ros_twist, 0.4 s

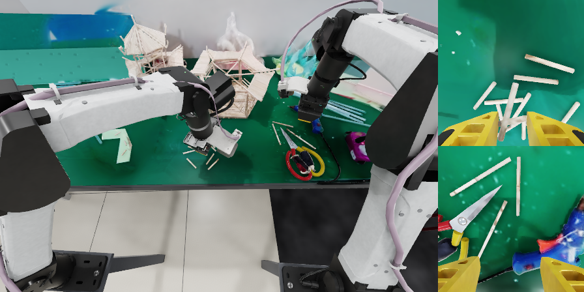R 439 -307 100, 3 3 -100, 96 -29 2, 46. L 338 -15 54, 8 -7 -99, -91 40 -10, 21. Camera 60 -78 528, 50 5 -86, 5 -100 -3

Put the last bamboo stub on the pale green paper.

right_twist: {linear: {x: 0.000, y: 0.000, z: 0.000}, angular: {x: 0.00, y: 0.00, z: 0.00}}
right_gripper: {position: 0.047}
left_twist: {linear: {x: 0.003, y: 0.000, z: -0.018}, angular: {x: 0.15, y: 0.00, z: 0.00}}
left_gripper: {position: 0.019}
